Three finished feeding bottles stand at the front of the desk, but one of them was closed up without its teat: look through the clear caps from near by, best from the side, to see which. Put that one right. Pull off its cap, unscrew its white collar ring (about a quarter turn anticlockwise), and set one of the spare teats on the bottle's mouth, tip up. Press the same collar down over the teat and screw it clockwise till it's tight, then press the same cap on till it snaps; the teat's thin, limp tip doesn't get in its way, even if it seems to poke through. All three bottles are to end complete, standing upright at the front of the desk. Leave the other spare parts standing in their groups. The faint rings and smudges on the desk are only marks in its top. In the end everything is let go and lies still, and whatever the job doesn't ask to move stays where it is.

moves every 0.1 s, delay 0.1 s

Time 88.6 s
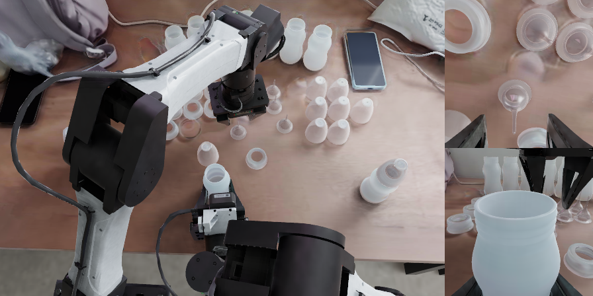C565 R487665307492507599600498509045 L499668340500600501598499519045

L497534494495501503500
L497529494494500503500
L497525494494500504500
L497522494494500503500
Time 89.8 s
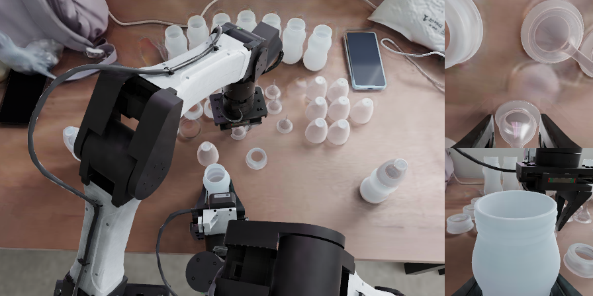C565 R487665307492507599600498509045 L498676339497600496598504519032

L500499500500500500494
L500499500500500500494
L501499500500500500494
L500499500500500500494
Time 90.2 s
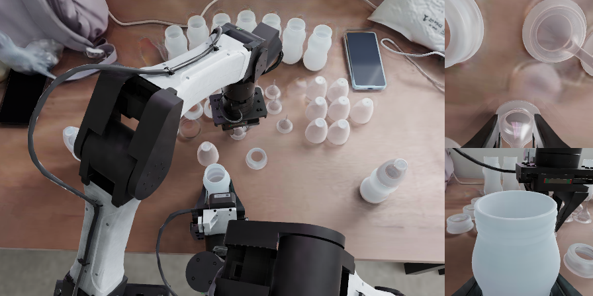C565 R487665307492507599600498509045 L498676339497600496598504519024

L500499501500500500494
L501499501500500499494
L501499501501500499495
L501499501500500499495
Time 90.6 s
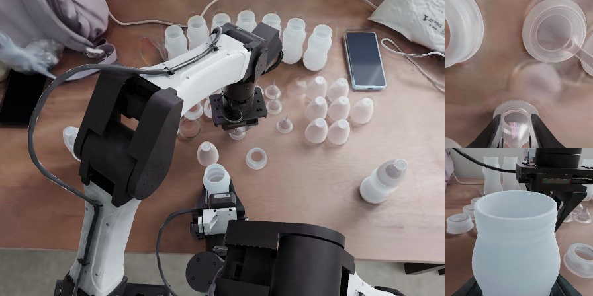C565 R487665307492507599600498509045 L498676339497600496598504519022

L506476508505500497507
L512453517510500493500
L511438515511500493500
L508429510510500493500
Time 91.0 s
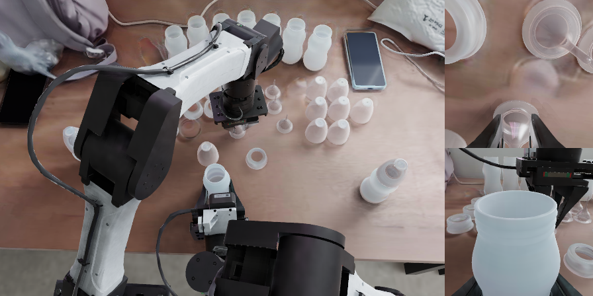C565 R487665307492507599600498509045 L499671340498600498598502519022

L497431486506500496500
L489438467503500498500
L486442452502500498500
L485447443502500498500
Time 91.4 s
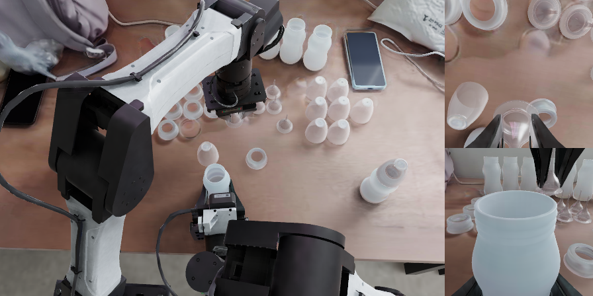C565 R487665307492507599600498509045 L494652331498600498598502518022

L486455442503499497500
L485462441503498497500
L487474450503497497500
L489483458503497497500
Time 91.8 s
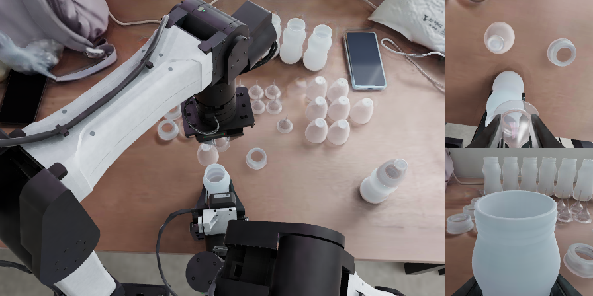C565 R487665307492507599600498509045 L489639312499600499599501517022

L493499475501497498500
L497510487
L501520496498498501500
L502524497497498503500
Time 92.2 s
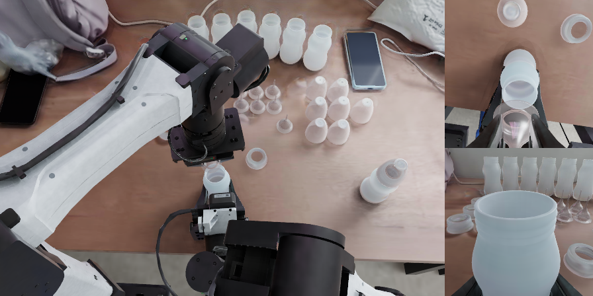C565 R487665307492507599600498509045 L486642306499600499598501518022

L503517498497498502500
L502511498498498501500
L502504499
L502502499
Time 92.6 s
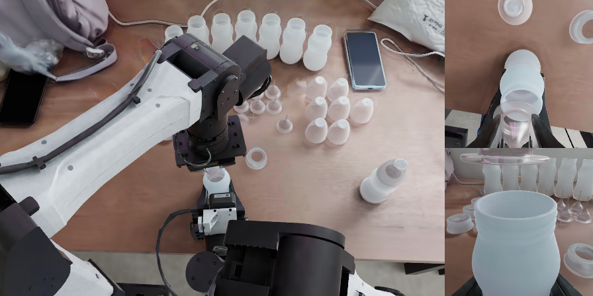C565 R487665307492507599600498509045 L487645306497600497598504518022

L502502499
L501502499
L501501498
L501500498
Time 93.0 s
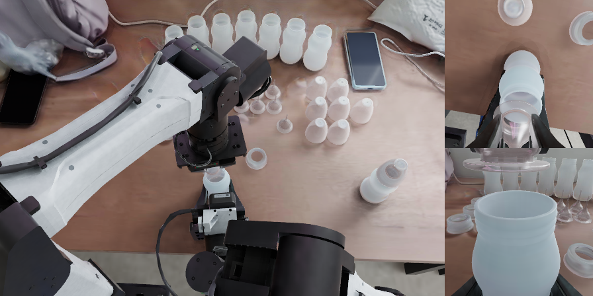C565 R487665307492507599600498509045 L487646306497600497598504519022

L501499499
hold
hold
hold
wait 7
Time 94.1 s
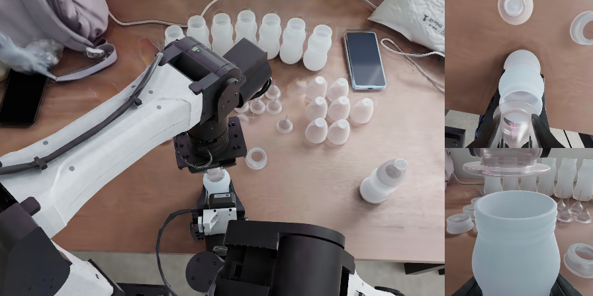C565 R487665307492507599600498509045 L487646306497600497598503520022

hold
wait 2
L502503500
L503506500500501501500
L502507499
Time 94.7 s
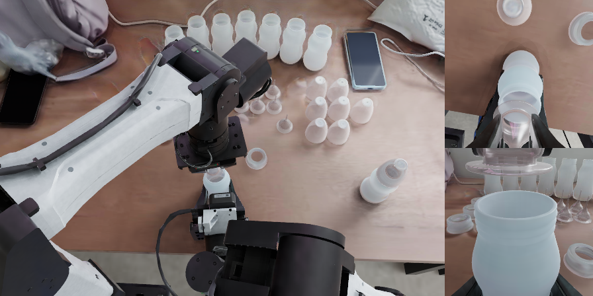C565 R487665307492507599600498509045 L487646306498600498598503519022

L501509499
L500509500
L500509500
L500507500
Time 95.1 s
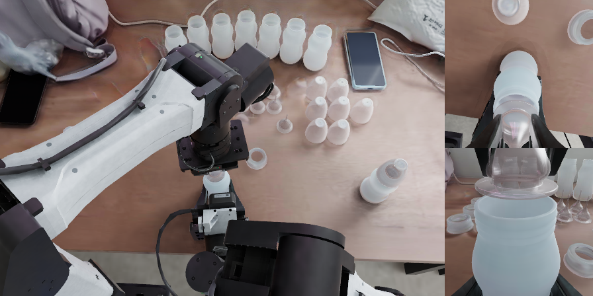C565 R487665307492507599600498509045 L488648306498600498598503519022

L499505500
L500504500
L500504500
L500504500
L500504500
L500504500
L500503500
L499503500
L499503500
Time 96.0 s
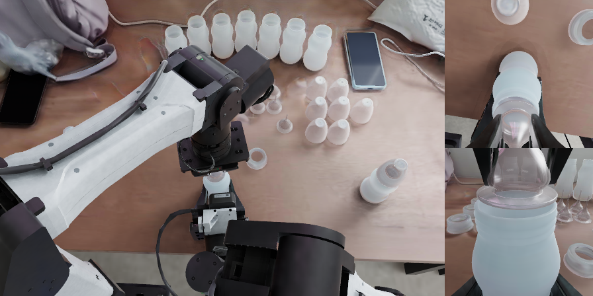C565 R487665307492507599600498509045 L488649306498600498598503519022

L499502500
L499502500
hold
hold
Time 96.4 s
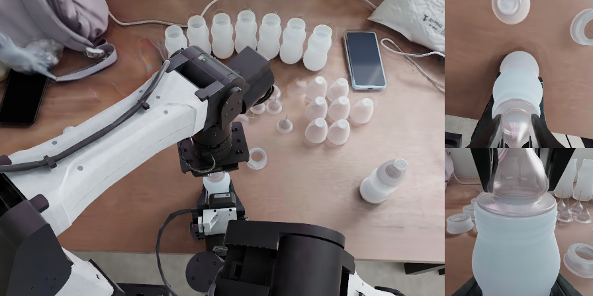C565 R487665307492507599600498509045 L488650305497600497598504519022

hold
L500500500500500500529
L500500500500500500529
L500500501500500500515
hold
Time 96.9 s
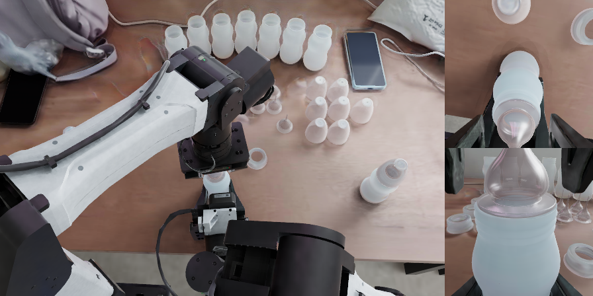C565 R487665307492507599600498509045 L488650305497600497598504519050

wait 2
L504485506503500497500
L509470511505500495500
L510453512505499495500
L510443512505499495500
L515454516504493496509
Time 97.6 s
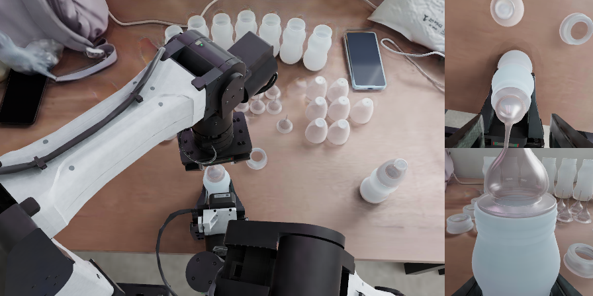C565 R487665307492507599600498509045 L490637307499600499598501520052

L521467521503486496509
L530494529501475497500
L537513534501467497500
L534543529498465500500
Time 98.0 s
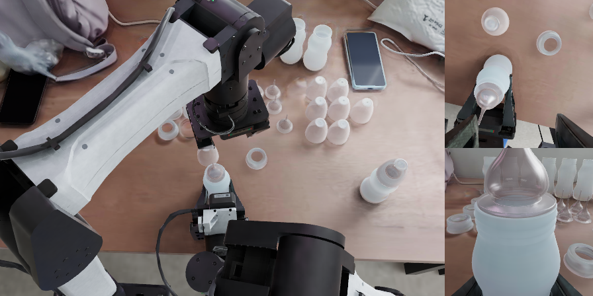C565 R487665307492507599600498509045 L499638317500600500591500541058

L530563524496465502500
L520566516496474502500
L512565509496482503500
L506545502497490502500
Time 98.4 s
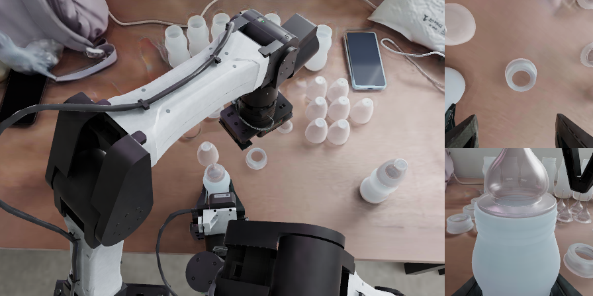C565 R487665307492507599600498509045 L507661324498600498578503563058

L503530498498494501500
L501514497
L501505497
L501502497
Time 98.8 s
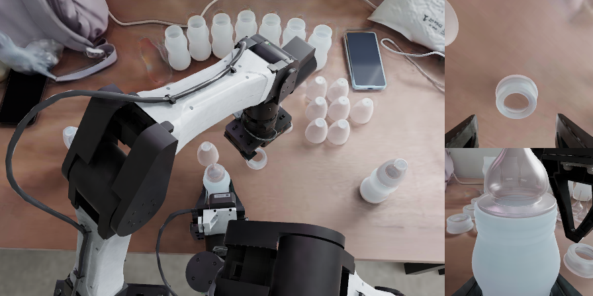C565 R487665307492507599600498509045 L507666324498600497575504566058

L501501498
L501501498
L501501498
L501501498
L501501499
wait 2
L502507498
L503514497499501499500
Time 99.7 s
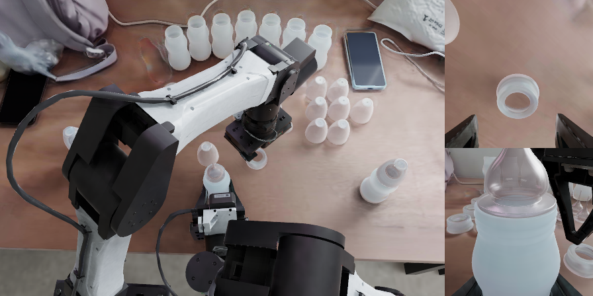C565 R487665307492507599600498509045 L507667323498600497575503566058

L502520496
L500523497
L499519498
L499515498
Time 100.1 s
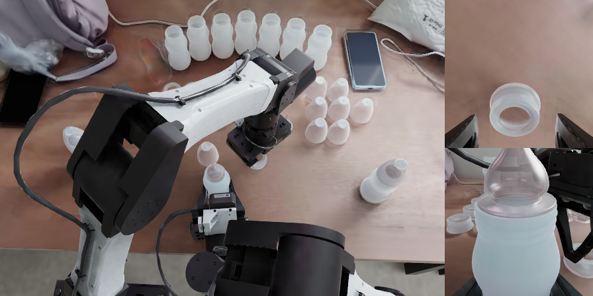C565 R487665307492507599600498509045 L507674323498600497576504565058

L500508499
L500503499
hold
hold
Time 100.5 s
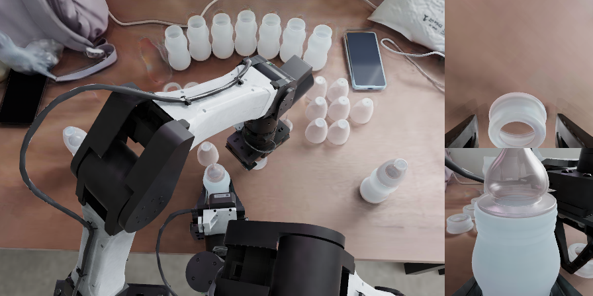C565 R487665307492507599600498509045 L507675323498600496576504565057

L501500500500501500494
L501500500500501500494
L500500500500501500487
L500500500500500500487
L500500500500500500487
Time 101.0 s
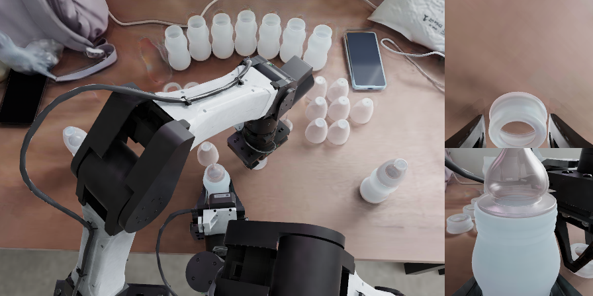C565 R487665307492507599600498509045 L507675322498600496576504565040

L500500500500500500487
L500500501500500500487
L500500500500500500487
L500500500500500500494
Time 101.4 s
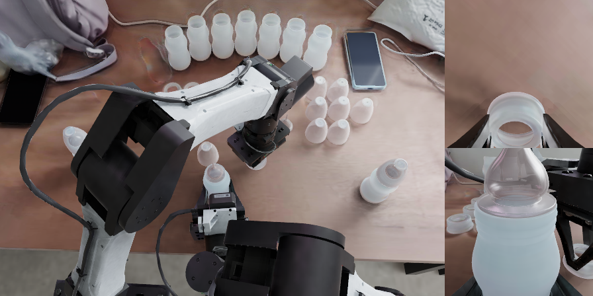C565 R487665307492507599600498509045 L507675322498600496576504565038

L500500501500500500494
L507477508505500496494
L514455516509500492504
L512436514509500492500
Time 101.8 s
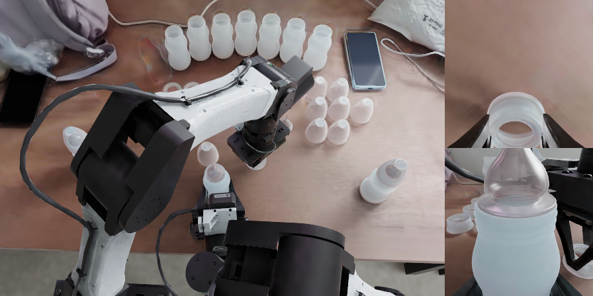C565 R487665307492507599600498509045 L508674323498600497576504565038

L509422510509500492500
L495411506508498493500
L485406506508496493500
L477409497508495493500
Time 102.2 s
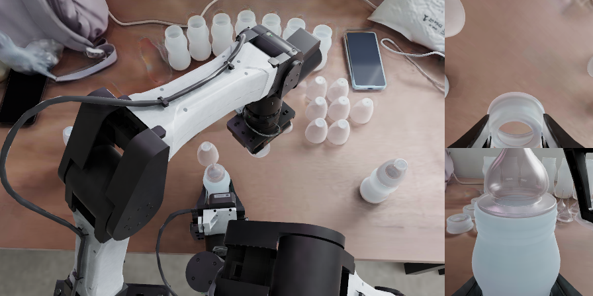C565 R487665307492507599600498509045 L507654322499600497575503566038

L471413489509495493500
L461437473505495496500
L454458464503494498500
L456483466501494499500
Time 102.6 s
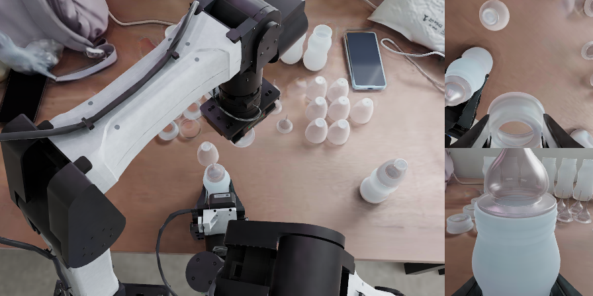C565 R487665307492507599600498509045 L496634314502600500573499568038

L463500472500495500500
L478510484501496499500
L488513493502497498500
L493512498502497498500
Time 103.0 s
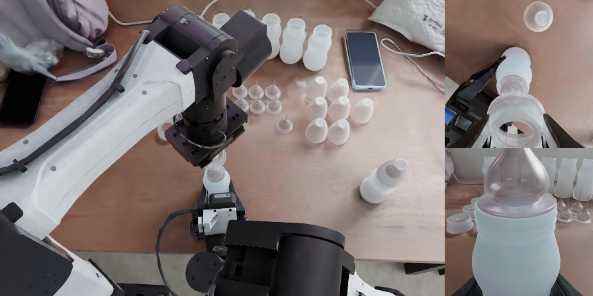C565 R487665307492507599600498509045 L487638307500600498572501570038

L494510499502497499500
L499512498501499500500
L503515495499501501500
L502509495
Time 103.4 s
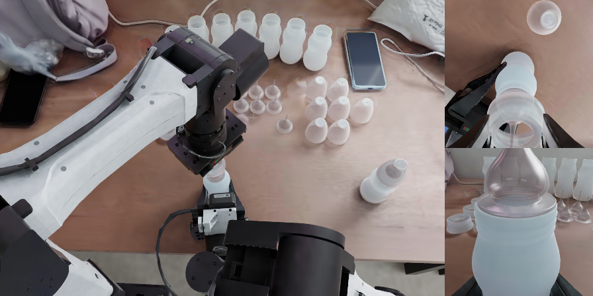C565 R487665307492507599600498509045 L487644307499600497572502570038

L501504496
hold
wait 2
L500501499
L500503499501498500500
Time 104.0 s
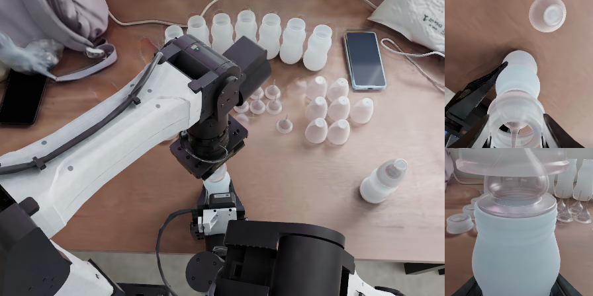C565 R487665307492507599600498509045 L488646306499600496572504569038

L500504498
L499503498
L499501498
L499499499
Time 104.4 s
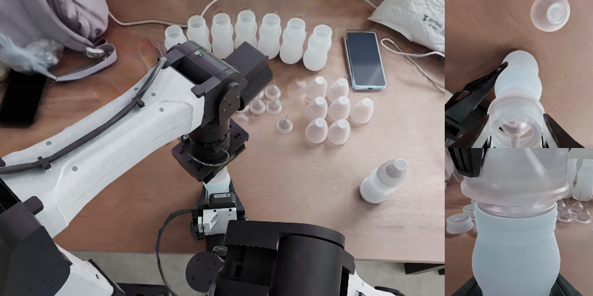C565 R487665307492507599600498509045 L488648305498600496572504570038

L499497500
L499497500
L499496500
L499496501
L499499501
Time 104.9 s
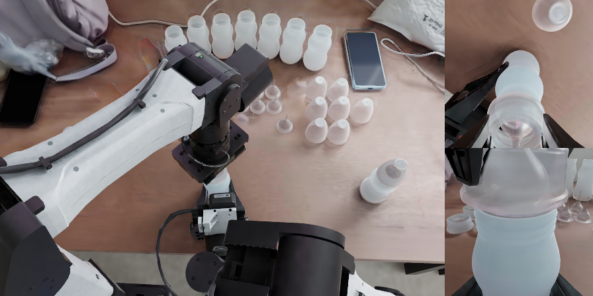C565 R487665307492507599600498509045 L488648305498600496571504570038

L499501501
L499503500
L498504500
L498505500
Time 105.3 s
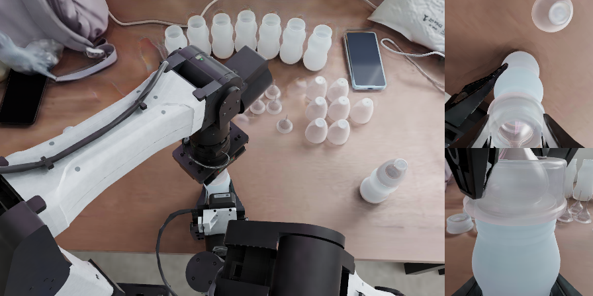C565 R487665307492507599600498509045 L488650305499600496571504570038

L498505500
L498506500
L498506500
L498504500
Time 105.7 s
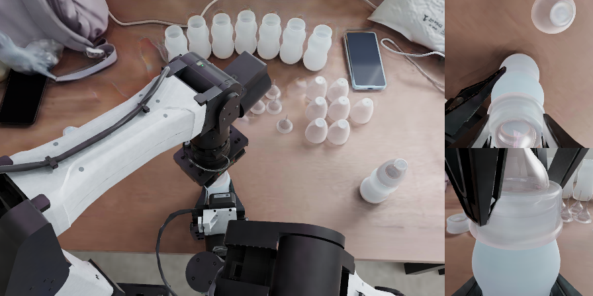C565 R487665307492507599600498509045 L488652305499600497571503570038

L498505499
L498507499
L498508499
L498511499
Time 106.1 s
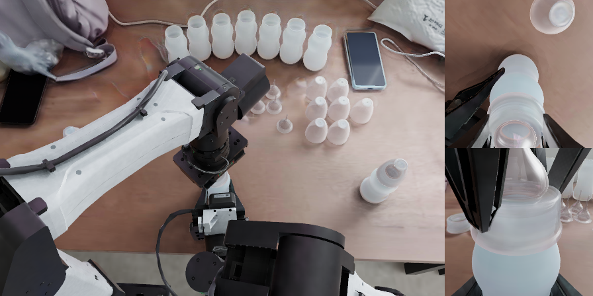C565 R487665307492507599600498509045 L488653305500600498571501570038

L498513499
L498513499498499503500
L498513499498499503500
L498513499498499503500
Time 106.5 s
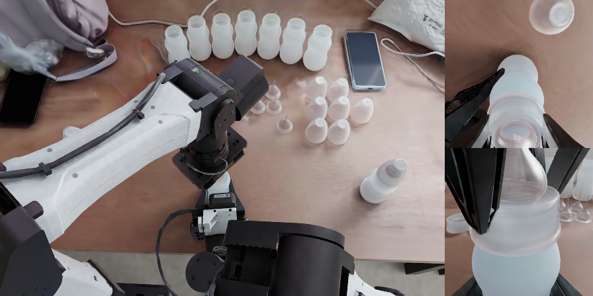C565 R487665307492507599600498509045 L488653305501600499571500570038

L498513499498500503500
L498513499498500503500
L498513499498500503500
L498513499498500503500
L498513499497500503500
L498516499497500503500
L498519499497500503500
L498518499497500503500
L498517499497500504500
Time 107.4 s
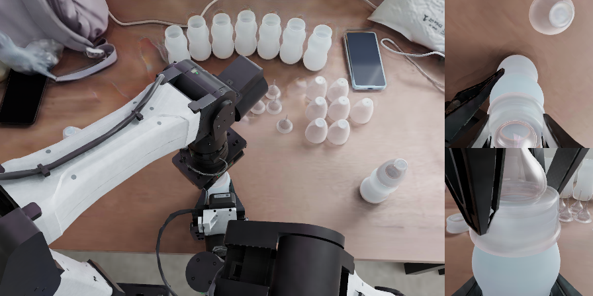C565 R487665307492507599600498509045 L488653305501600499571499570038

L498516499497505504500
L498515499497510504500
L498514499497519504500
L498514499497526504500
L498514499497534504500
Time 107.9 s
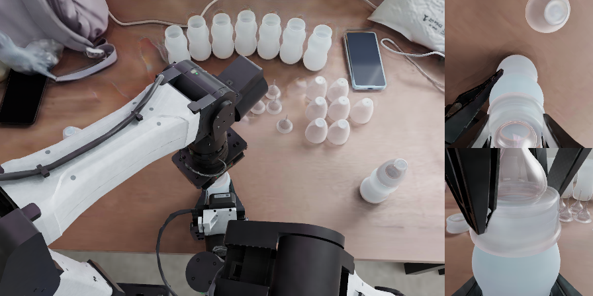C565 R487665307492507599600498508045 L488653305501600500581499559038

L498515499498538504500
L498515499498545504500
L497515499498550505500
L497515499498554505500
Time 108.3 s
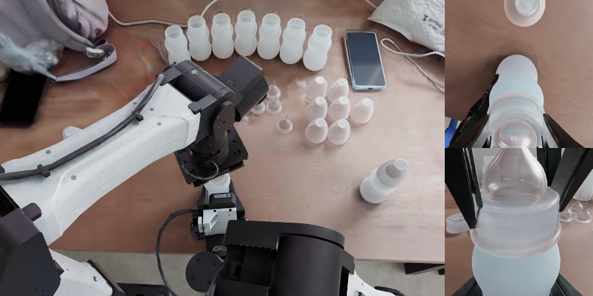C565 R487665307492507599600498508045 L488653305501600500596499529038

L497515499497555505500
L497514499497554505500
L497515499497552505500
L497515499497543505500
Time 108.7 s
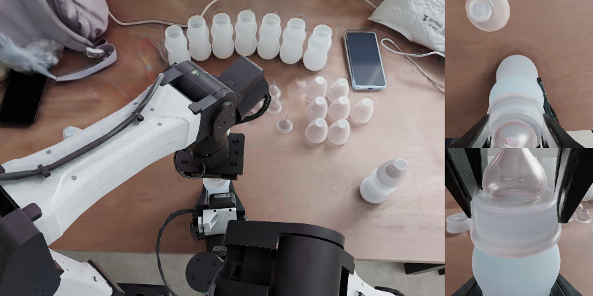C565 R487665307492507599600498509045 L487653305500600501597500477038

L496515499497535504500
L496515499497528504500
L496515499497524505500
L496514499497522505500
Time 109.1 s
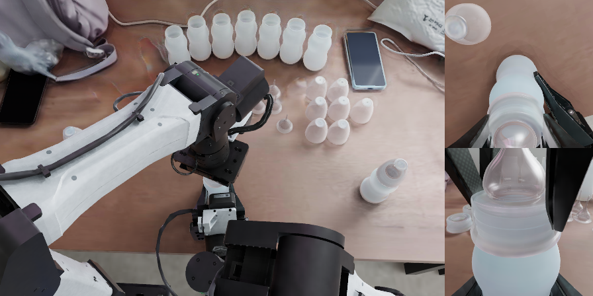C565 R487665307492507599600498509045 L487653305501600501590500456038

L496514499497522504500
L496515499497522505500
L496515499497522505500
L496515499497523505500
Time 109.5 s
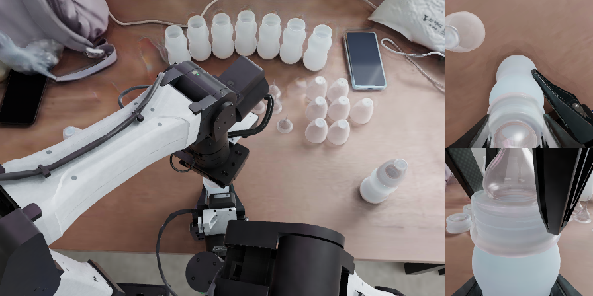C565 R487665307492507599600498508045 L488653306501600502584500446038

L500500500500500500500
L500500500500500500500
hold
hold
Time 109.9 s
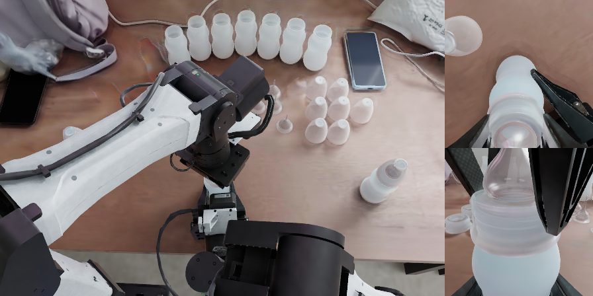C565 R487665307492507599600498508045 L488653306501600502582500443038

L500501500500500500514
L500501500500500500513
L500500500500500500507
hold
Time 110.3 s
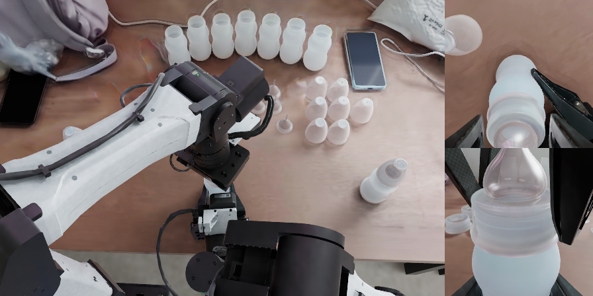C565 R487665307492507599600498508045 L488653305501600501582500443050

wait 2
L505485506502500498500
L510471512505500496500
L505460518505496496514
L499458523505492496514
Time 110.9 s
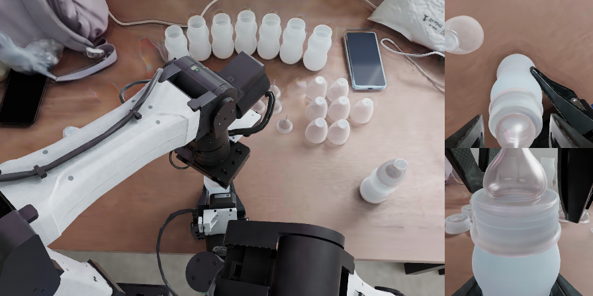C565 R487665307492507599600498508045 L489646307503600504583500444060

L491473529502479498507
L488487537500466499500
L483504546498453500500
L479513552497444500500
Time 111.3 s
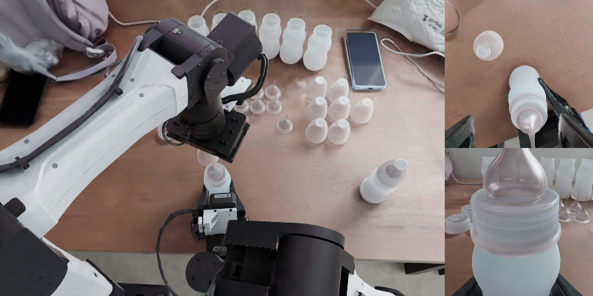C565 R487665307492507599600498508045 L486642316503600504595499468063

L478533541495449502500
L480550528493457504500
L491547509493475504500
L499540496493488504500
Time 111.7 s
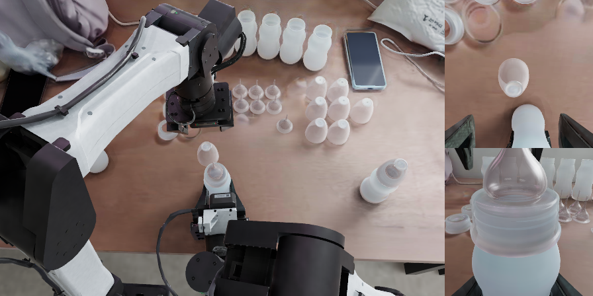C565 R487665307492507599600498508045 L482655326500600499599501512063

L501521496497496502500
L500510498498498502500
L499506499
L499506499
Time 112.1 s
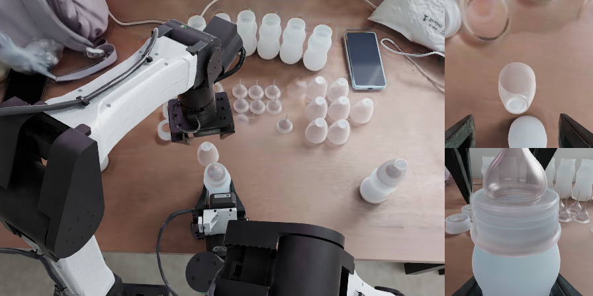C565 R487665307492507599600498508045 L482659326499600498599501515063

L499506500
L499506500
L498504500
hold
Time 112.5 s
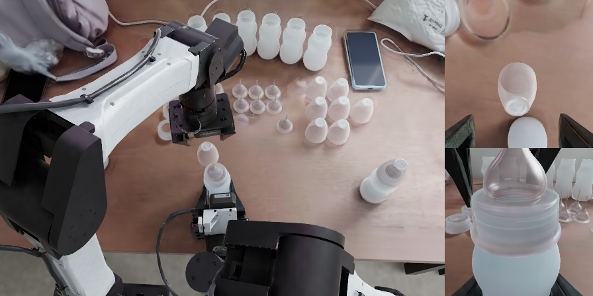C565 R487665307492507599600498508045 L482660325498600496599503516063

hold
hold
L501499500503500499500
L502499499506499497500
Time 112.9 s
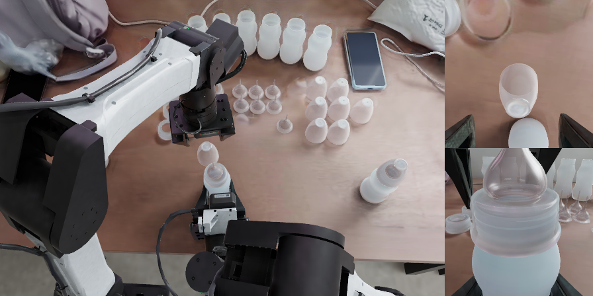C565 R487665307492507599600498508045 L482660326497600497599503516063

L501518497503499498500
L499533495499499500500
L498533496
L498532495
